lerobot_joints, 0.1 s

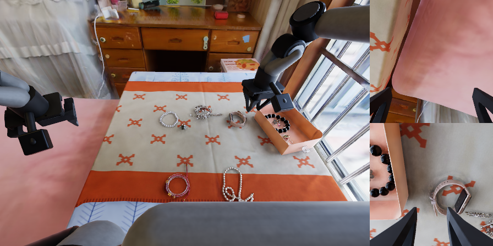R joints -82 42 -75 -80 -40 -70 -48, 472 -166 79, 0 0 -100, -22 98 0, 33. L joints 59 91 96 -111 14 -65 -99, 361 400 106, 23 10 -97, -43 90 -1, 89. Torso joints 455. Base. Camera 65 61 438, 69 -1 -73, -1 -100 0
{"right_j1.pos": -82.2, "right_j2.pos": 42.4, "right_j3.pos": -75.0, "right_j4.pos": -79.5, "right_j5.pos": -39.9, "right_j6.pos": -70.1, "right_j7.pos": -47.6, "right_grip.pos": 37, "left_j1.pos": 59.3, "left_j2.pos": 90.7, "left_j3.pos": 95.7, "left_j4.pos": -110.7, "left_j5.pos": 14.3, "left_j6.pos": -65.3, "left_j7.pos": -99.4, "left_grip.pos": 99, "t1.pos": 454.7, "forward.pos": 0.0, "left.pos": 0.0, "turn_left.pos": 0.0}

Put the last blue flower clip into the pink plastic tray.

{"right_j1.pos": -84.0, "right_j2.pos": 39.6, "right_j3.pos": -77.6, "right_j4.pos": -80.2, "right_j5.pos": -35.2, "right_j6.pos": -66.4, "right_j7.pos": -50.6, "right_grip.pos": 41, "left_j1.pos": 59.3, "left_j2.pos": 90.7, "left_j3.pos": 95.7, "left_j4.pos": -110.7, "left_j5.pos": 14.3, "left_j6.pos": -65.3, "left_j7.pos": -99.4, "left_grip.pos": 99, "t1.pos": 454.7, "forward.pos": 0.0, "left.pos": 0.0, "turn_left.pos": 0.0}
